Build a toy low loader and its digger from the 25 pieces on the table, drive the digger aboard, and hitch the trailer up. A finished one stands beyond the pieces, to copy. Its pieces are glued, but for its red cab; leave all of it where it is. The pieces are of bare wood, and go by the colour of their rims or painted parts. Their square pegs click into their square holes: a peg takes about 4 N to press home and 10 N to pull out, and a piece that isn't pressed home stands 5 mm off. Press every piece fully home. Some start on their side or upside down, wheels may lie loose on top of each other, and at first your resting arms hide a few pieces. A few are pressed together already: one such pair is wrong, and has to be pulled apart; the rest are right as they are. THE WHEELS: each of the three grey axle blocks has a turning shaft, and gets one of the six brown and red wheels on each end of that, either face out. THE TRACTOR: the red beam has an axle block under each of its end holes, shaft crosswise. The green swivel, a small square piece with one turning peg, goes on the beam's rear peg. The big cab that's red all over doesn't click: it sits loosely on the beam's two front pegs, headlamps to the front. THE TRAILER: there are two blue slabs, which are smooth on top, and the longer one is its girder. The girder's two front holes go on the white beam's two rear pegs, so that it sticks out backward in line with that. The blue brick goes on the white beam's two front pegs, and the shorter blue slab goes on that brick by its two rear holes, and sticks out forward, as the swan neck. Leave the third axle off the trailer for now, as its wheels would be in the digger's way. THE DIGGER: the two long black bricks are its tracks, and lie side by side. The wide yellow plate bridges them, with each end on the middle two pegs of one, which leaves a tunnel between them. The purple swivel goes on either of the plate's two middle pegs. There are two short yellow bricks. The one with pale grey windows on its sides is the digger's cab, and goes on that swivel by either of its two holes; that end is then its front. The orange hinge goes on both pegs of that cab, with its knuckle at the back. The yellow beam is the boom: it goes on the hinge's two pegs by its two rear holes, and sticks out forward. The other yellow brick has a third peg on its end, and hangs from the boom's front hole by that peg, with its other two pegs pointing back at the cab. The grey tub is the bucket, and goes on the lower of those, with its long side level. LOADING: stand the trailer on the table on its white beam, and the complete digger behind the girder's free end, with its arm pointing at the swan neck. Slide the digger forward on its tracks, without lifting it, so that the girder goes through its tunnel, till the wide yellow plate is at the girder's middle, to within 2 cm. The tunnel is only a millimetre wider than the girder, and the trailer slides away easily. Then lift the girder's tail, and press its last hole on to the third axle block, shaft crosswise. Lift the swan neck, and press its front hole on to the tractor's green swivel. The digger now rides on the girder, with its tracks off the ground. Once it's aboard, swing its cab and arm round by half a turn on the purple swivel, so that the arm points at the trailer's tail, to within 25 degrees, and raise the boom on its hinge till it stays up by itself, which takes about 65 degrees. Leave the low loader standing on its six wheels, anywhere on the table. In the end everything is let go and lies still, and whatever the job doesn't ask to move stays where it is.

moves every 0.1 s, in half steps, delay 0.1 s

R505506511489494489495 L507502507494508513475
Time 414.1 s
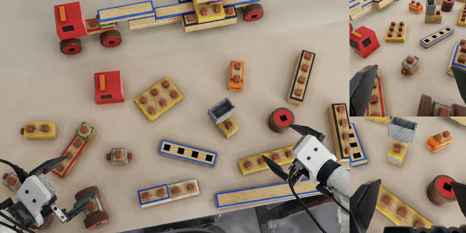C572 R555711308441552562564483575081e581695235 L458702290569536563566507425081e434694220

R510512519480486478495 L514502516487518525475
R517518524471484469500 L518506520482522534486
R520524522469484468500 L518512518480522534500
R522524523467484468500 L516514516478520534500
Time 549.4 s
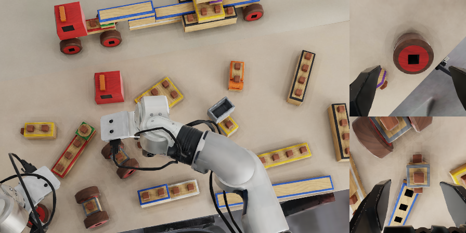C572 R487718311493600497491503600056e525667285 L430720271501600499568499426075e428655235

R503492510508498497500
R503492510508498497500 L496506500
R501492510508500497500 L494512499
R503494510506500497500 L494516499502498498500
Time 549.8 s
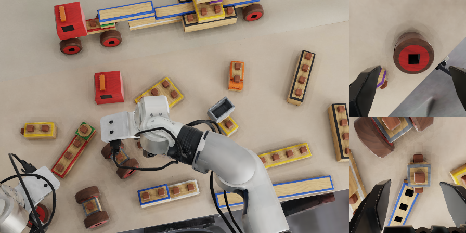C572 R487718311493600497490503599056e526667285 L429721271500600499568500427075e428655235

R503494510506500497500 L498518502
R501494510506500499500 L500518502
R501494510506500499500 L498512500
R501494510506500499500 L500504500
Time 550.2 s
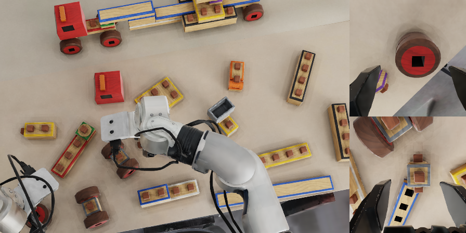C572 R487718311493600497490503600056e526667285 L428724271500600500568500427075e428655235

R501494510506500497500
R501494508506500497500
R503494508506500497500
R501494508506498497500
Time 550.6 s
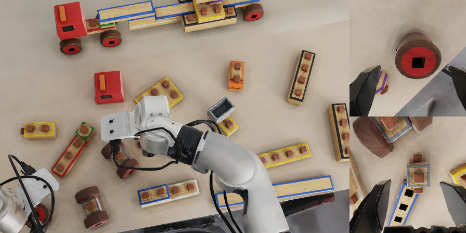C572 R487718311493600497491503600056e525667285 L428724271500600500568500427075e428655235

R503494510506498497500
R503494510506500497500
R501494510506500497500
R503494510506500497500
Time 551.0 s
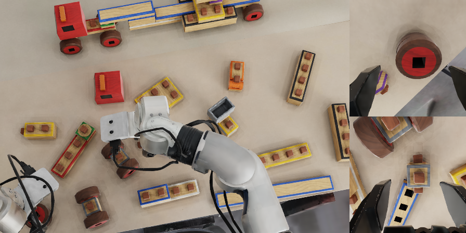C572 R487718311493600497490502600056e525667285 L428724272501600500568500427075e428655235

R503494510506500497500
R501492510506498497500
R503492510506500497500
R502510514508496499500 L506502499
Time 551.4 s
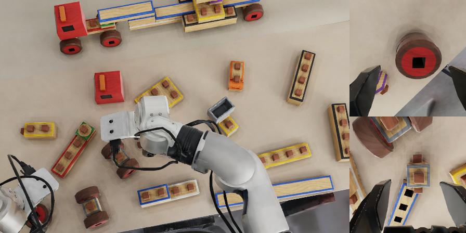C572 R487718311493600497491503600056e525668285 L428724272501600500568500427075e428655236

R502528516508494499500 L512504499
R502524516508494497500 L512508499
R502508516508496497500 L508510501
R503510512506498497500 L502514498
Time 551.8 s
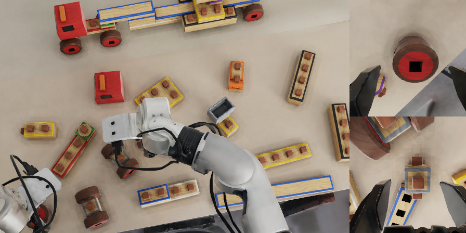C572 R487722312492600497488502599056e525670285 L430725272501600500569500427075e428655236

R501522510506498497500 L500516498
R503522510506500497500 L500514500
R503514510506498497500 L500510500
R503504510506498497460 L500506500500500500460
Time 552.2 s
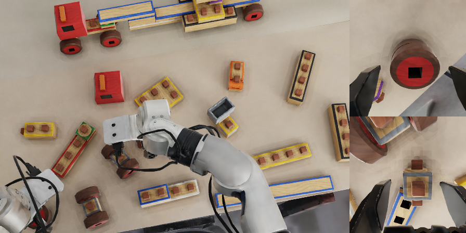C572 R487726312492600497488502599056e525672284 L430727272501600500568499427075e428655237

R501500510507498495460 L500504500500500500460
R501500508507498495460 L500502500500500500460
R503500508506498497470 L500502498500500500460
R501500508506498497470 L498502498500500502460
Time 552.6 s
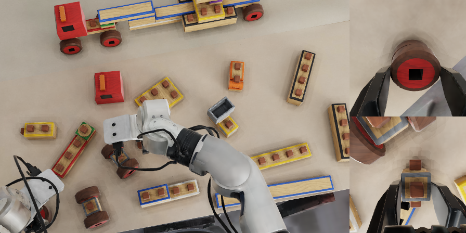C572 R487726312492600497489502599031e525672284 L430727272501600500568499427051e428655237

R503500508506498497470 L500502498500502502460
R503492508506498497490 L500494498
R501484506506498497490 L498486500
R503458506506500497490 L500460500
